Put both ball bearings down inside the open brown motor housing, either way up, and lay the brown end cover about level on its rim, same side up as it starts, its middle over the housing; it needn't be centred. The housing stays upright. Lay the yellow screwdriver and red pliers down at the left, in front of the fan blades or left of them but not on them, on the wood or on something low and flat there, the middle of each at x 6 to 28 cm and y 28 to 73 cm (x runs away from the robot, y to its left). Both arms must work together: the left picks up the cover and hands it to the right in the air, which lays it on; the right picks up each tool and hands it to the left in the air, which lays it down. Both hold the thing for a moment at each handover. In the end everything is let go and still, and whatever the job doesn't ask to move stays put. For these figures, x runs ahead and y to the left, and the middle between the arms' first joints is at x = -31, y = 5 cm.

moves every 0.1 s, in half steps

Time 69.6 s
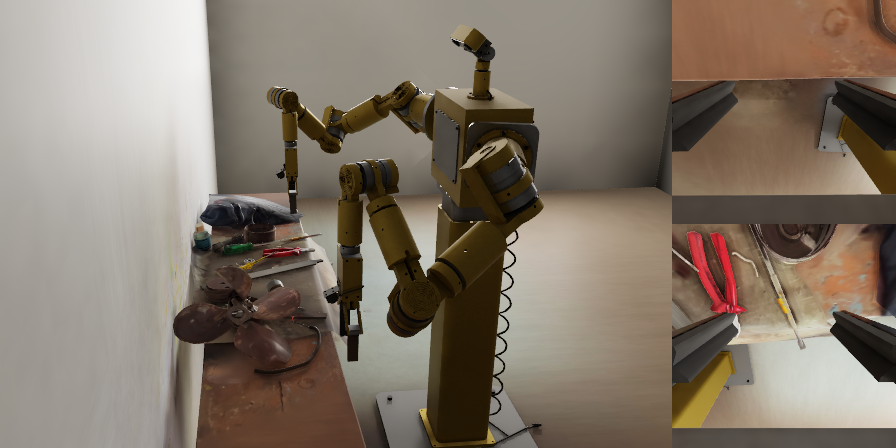C520 R465695810502600502492498600091e498642846 L507692571500600498488502599091e538645539

R487498473498490502480
R469494447495478508479
R454492415493466511485
R444490396493460511500e473474453
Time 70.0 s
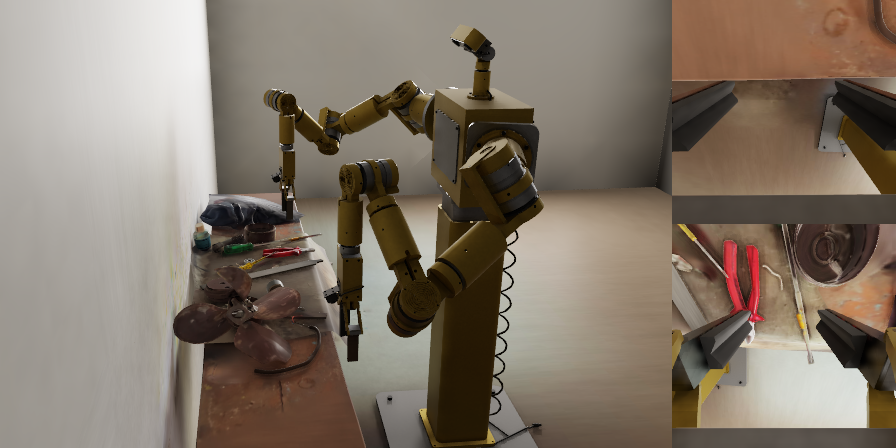C520 R458695797498600499474500597069e495641839 L507692571500600498488502599091e538644539

R442488383491456513500e471470449
R436486381490452515500
R438496377491452513500
R438504375491452513500
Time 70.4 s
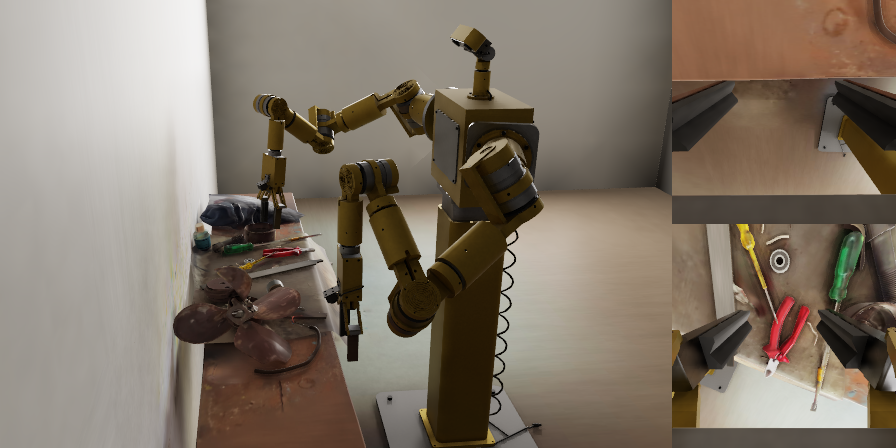C520 R446695772491599490441503581069e490637827 L507693571500600498488502599091e538645539

R447512388491456513500
R450520396493460511500
R462520422495470508500
R472514439495478506500
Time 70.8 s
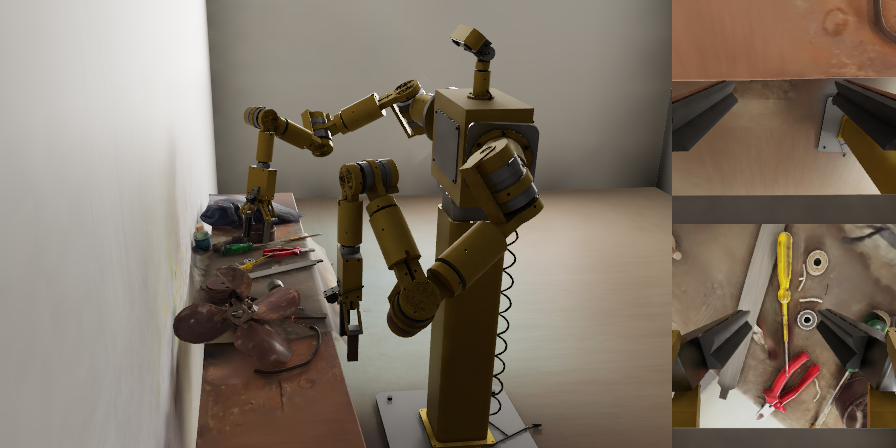C520 R437700753488598483422502562069e489637816 L507693572500600498488502599091e538645539

R485504468496488504500
R495496491
R494494501
R494494501
R494494501
R494494499
R496496500
hold
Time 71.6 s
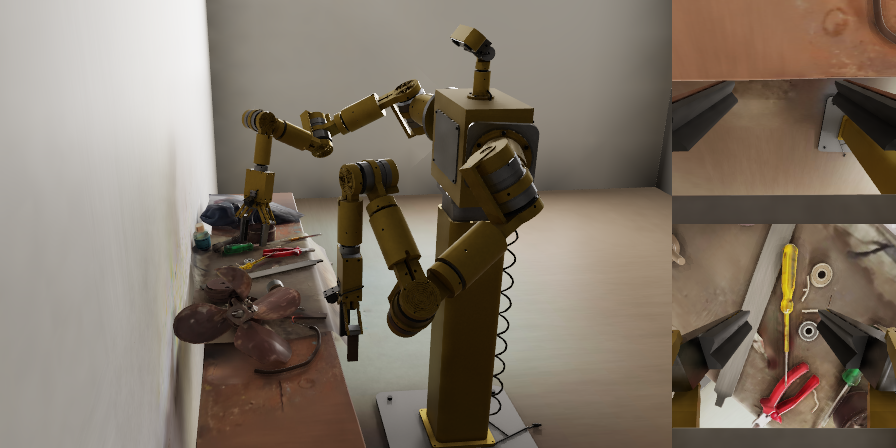C520 R436701751488597481420502560069e489637815 L507693572500600498488502599091e538645539

R490520495500504502472
R485542488500506502472
R489550487500506498480
R491548489
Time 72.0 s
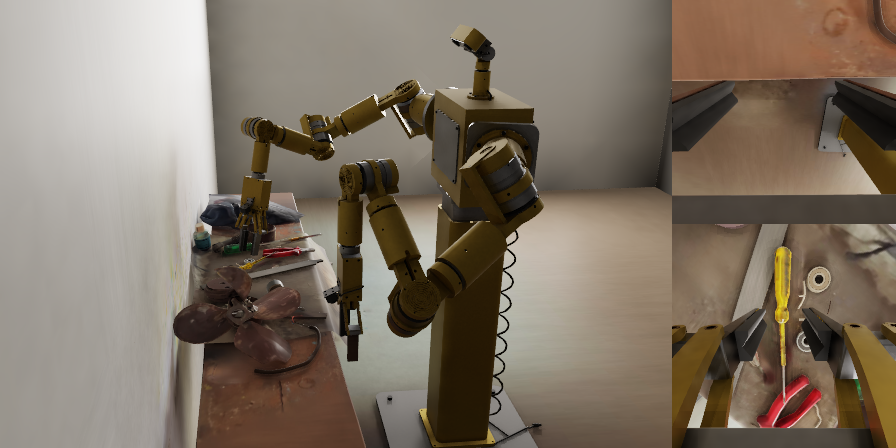C520 R432708749486597481422501563039e490639813 L507693572500600498488502599091e538645539

R495540491
R500532496500502500500
R502528498
R502528500
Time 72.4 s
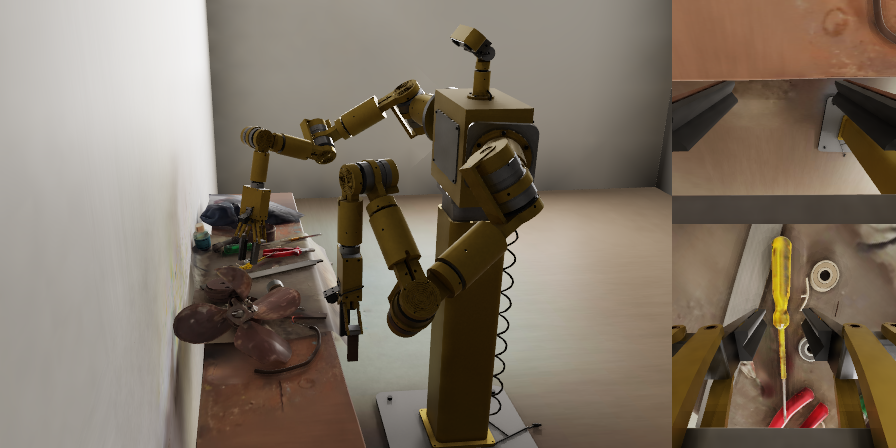C520 R432714748486597481423501564039e492642812 L507693572500600498488502599091e538645539

R502522500
R502514500
R500506500502500500462
R500502500502500500462
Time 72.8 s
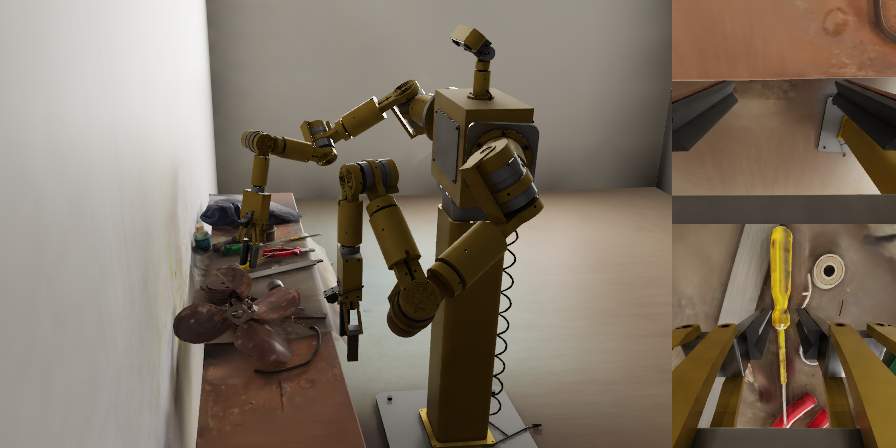C520 R432717748486597482423501564023e492643812 L507693572500600498488502599091e538645539

R500500498500500500474
R500500500500500500482
R500500500500500500482
R500500500500500500482
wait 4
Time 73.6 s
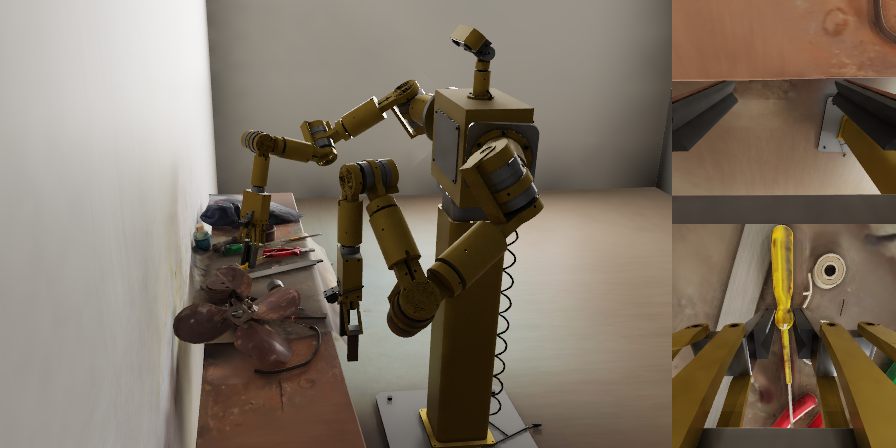C520 R432717748486597482423501564019e492643812 L507693572500600498488502599091e537644540

R500480500 L490492523502510502460
R500458500500498500490 L481484548505522507460
R496436500500490500490 L468474577507534509470e467468513
R496422500500482500490 L460466594509540511490e458456518
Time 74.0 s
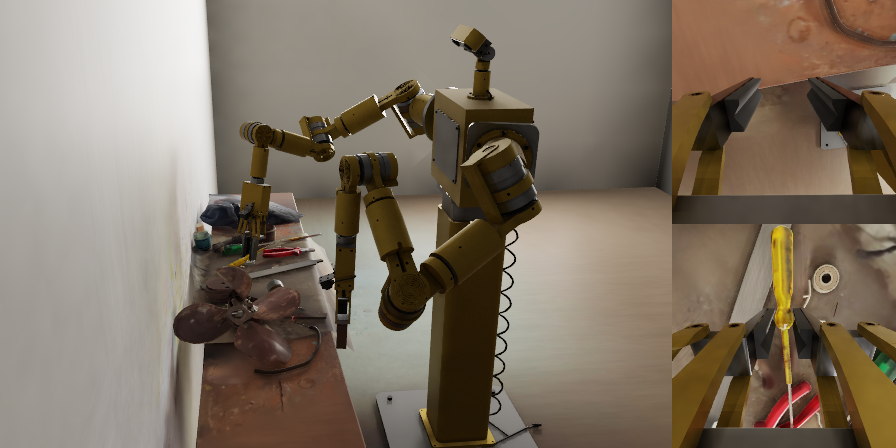C520 R433708748488598482419501559019e490639811 L503689584495600503506497600049e532641543

R505412486498478502490 L454458600509544513500
R517410476498476502490 L452458612511548515500
R537430455500472502490 L456460618511548513500e453470549
R550448439500468502490 L460464619511548513500e457470548
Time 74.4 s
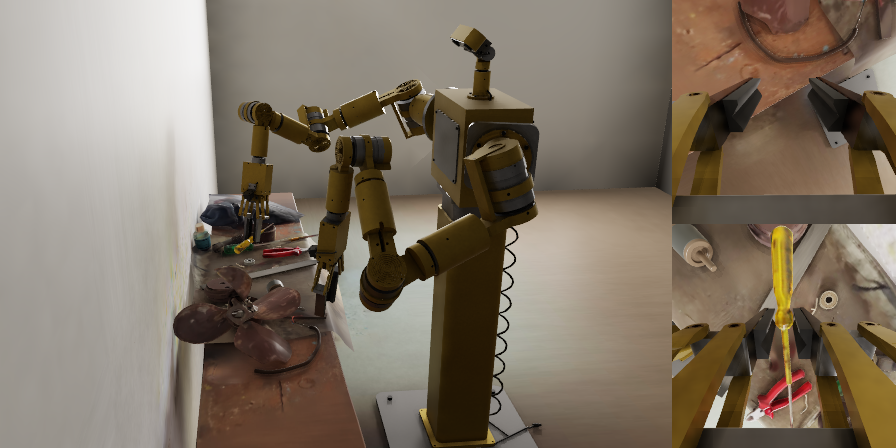C520 R438693742491597479410501543019e487631808 L493681607489598514541492591050e522635553

R561468430498470502490 L460468617511548515500
R566480428498474500490 L466474621511548513500
R568484428500474500490 L471478624511548511500
R570484425500474500490 L475482626511548511500
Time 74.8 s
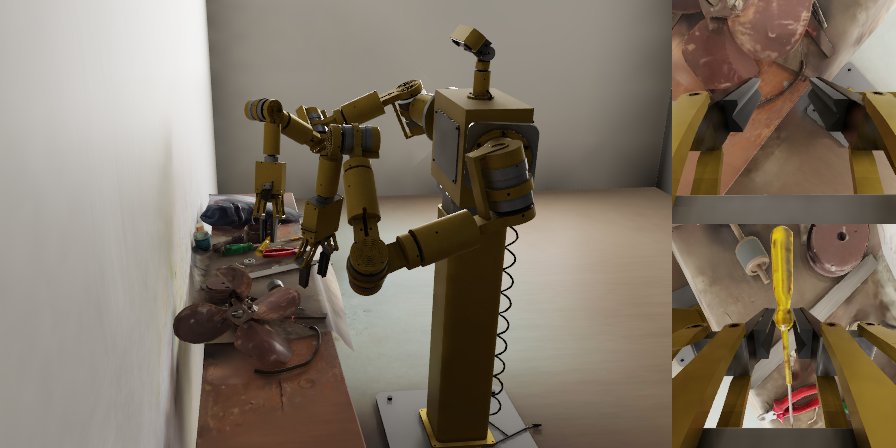C520 R451689729495597477404502526019e488630801 L486676629487596525569491572050e516633563

R570484425500474500490 L481488625511548513500
R572484425500472500490 L483492629511548513500
R570484427500474502490 L487496627511548511500
R565486430500476500490 L489496626511548511500
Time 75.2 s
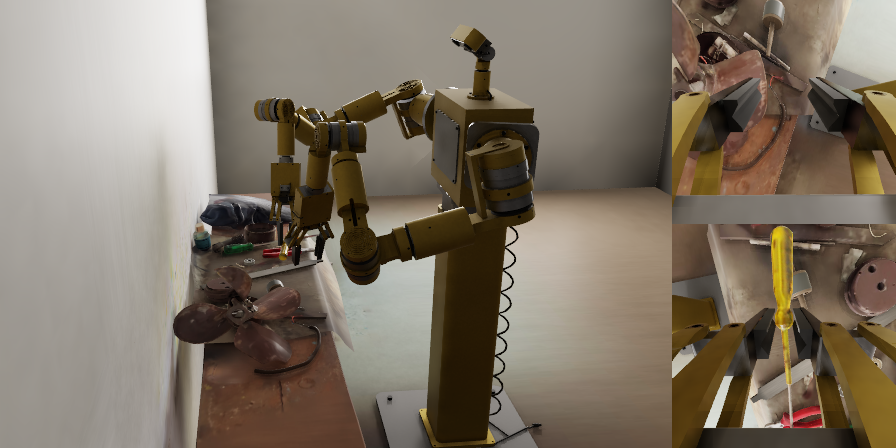C520 R467685712500597477400501505019e490628789 L481674659490591539593495537050e512632577

R558488440500478500490 L488498615509542511500
R549488449500482500490 L491498604507538509500
R536490461500486500490 L494498576505528507500
R529492469498490500490 L496498558506520505500
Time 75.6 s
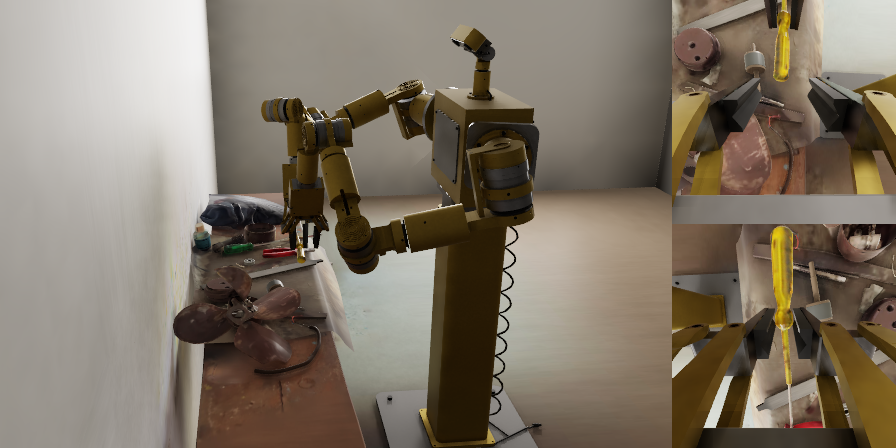C520 R476683703503597477400501493019e493626781 L479674678494588546599500512050e510630588

R516496484 L499500530502510502500
R504500496 L499500508
hold
hold
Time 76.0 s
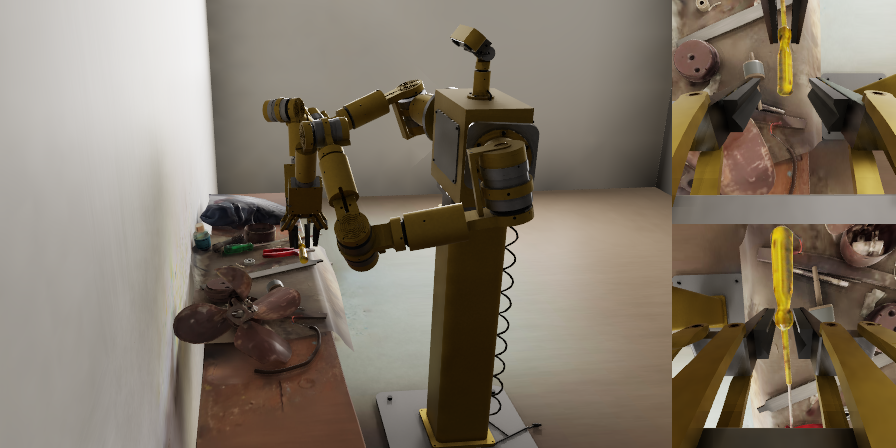C520 R477683702503597477400501492019e493625780 L479674681495588547600500510050e510630590

hold
L499516512
L497534526498500500500
L501540528
L502536524498500500500
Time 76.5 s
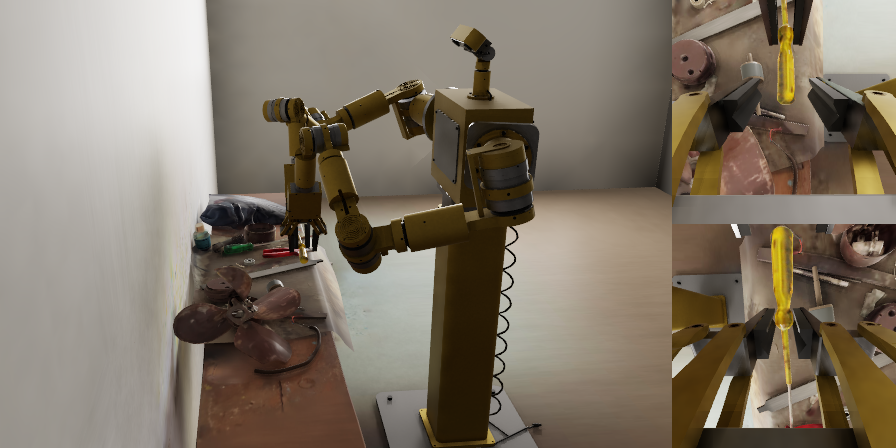C520 R477683702503597477400501492019e493625780 L478680685495589546599501510050e510631593

L502532518
L502530516
L501522510
L501514506
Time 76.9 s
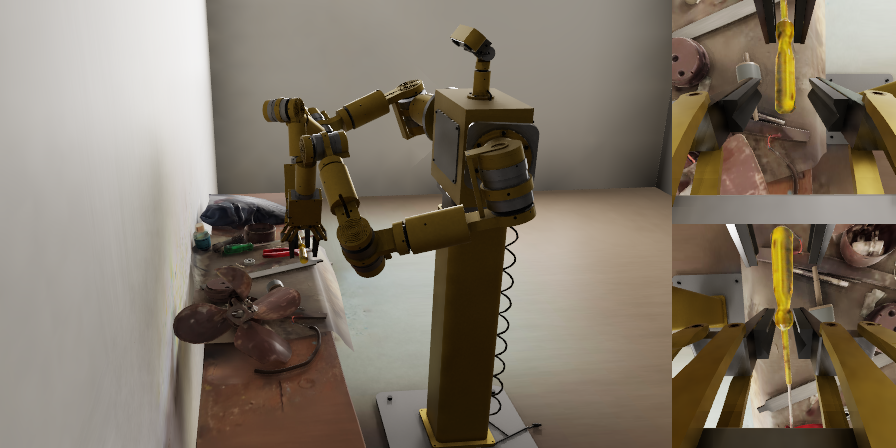C520 R477683702503597477400501492019e493625780 L478685688495589546599501510050e511634595

L500506502500500500460
L500502500500500500460
L500500500500500500463
L500498500500500500481
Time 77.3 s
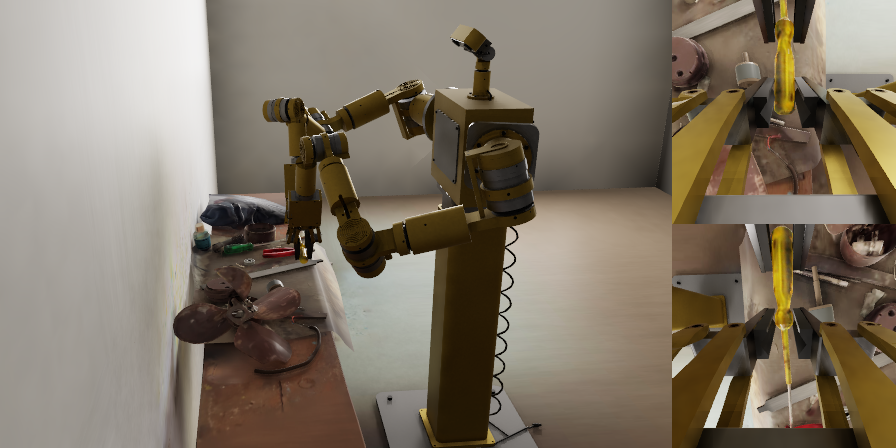C520 R477683702503597477400501492019e493625780 L478685688495589546599501510020e511634595

L500500500500500500481
L500500500500500500481
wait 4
R502500498500500500526
R502500498500500500526
R500500500500500500523
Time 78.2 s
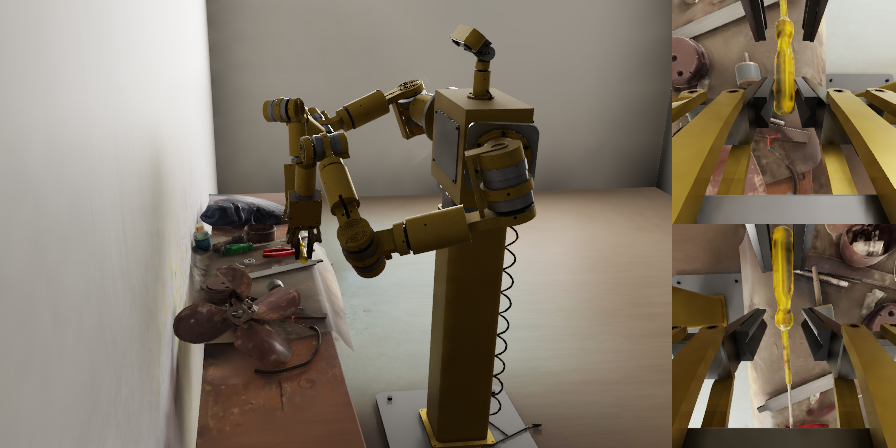C520 R477683702503597477400501492041e493625780 L478685688495589546599501510020e511634595

R500500500500500500506
hold
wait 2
R499480506 L503496472
R499462512 L506492442
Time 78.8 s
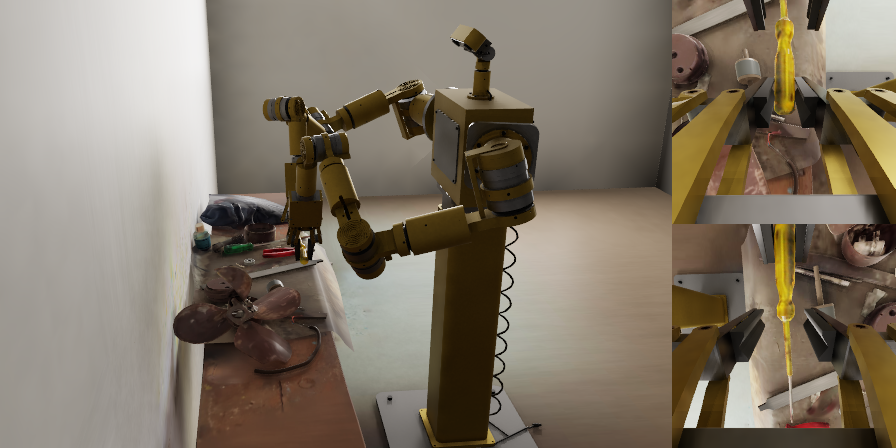C520 R478681703504597477400502491043e493625780 L479685685495589545600501510020e512635591

R493460525500508500540 L507490408
R490468537502516500540 L509490388
R486494557502526500528 L511494370500496500490
R485518569502536498509 L514498367500494500490
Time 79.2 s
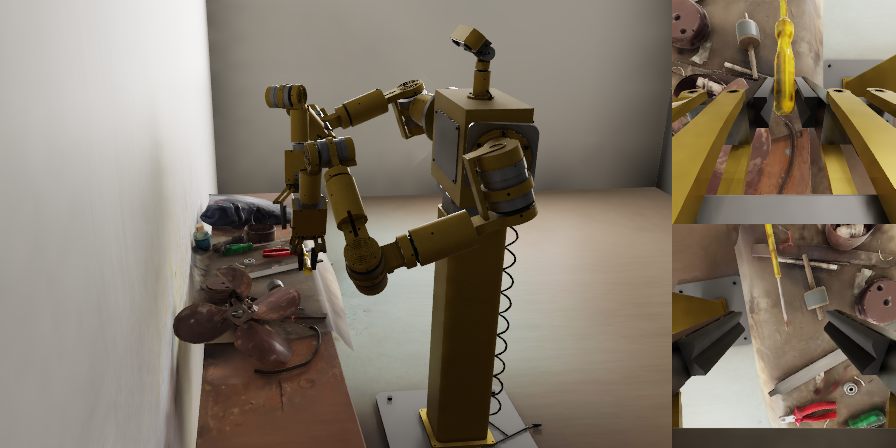C520 R476676711500597477400502507082e491625785 L482683662495589545599501511020e515638574

R486534577504538498500 L514500365500494500490
R486536579504540498500 L516502363500494500490
R486536577504540496500 L514502363500492500490
R486538579504538496500 L516502363500492500490
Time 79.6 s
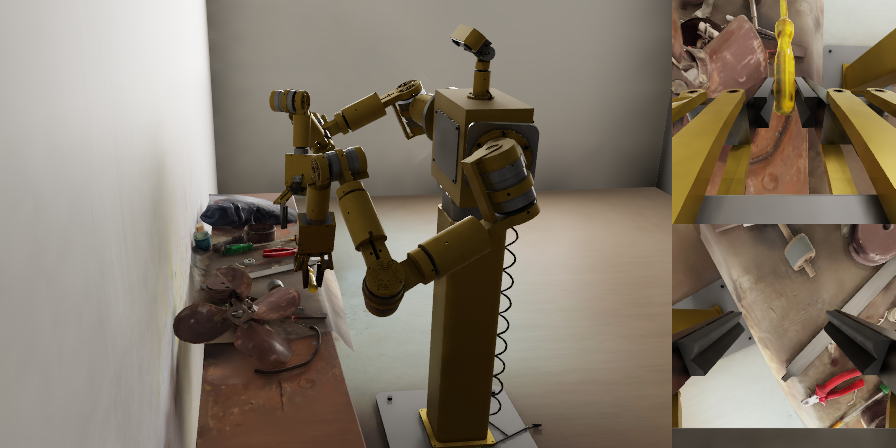C520 R473683727496598481407503536082e490633796 L486682634493589546599501514020e525641553

R486536579504538498500 L518502363500494500490
R486536581504540498500 L518502363500494500490
R486536579502540496500 L516502363500492500490
R488536581502540496500 L520502361500492498490
